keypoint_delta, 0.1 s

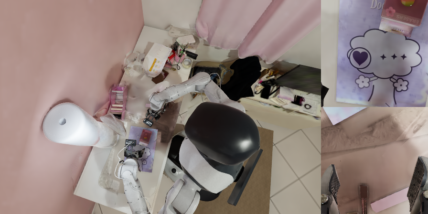R -61 1130 257, -20 93 -30, -84 -1 54, 81. L -177 1082 23, -1 84 55, 100 4 -4, 119. Camera 1249, 0 96 30, 100 0 0

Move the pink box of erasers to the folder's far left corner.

R518499532478499504511500499 L511517530504504479517506502
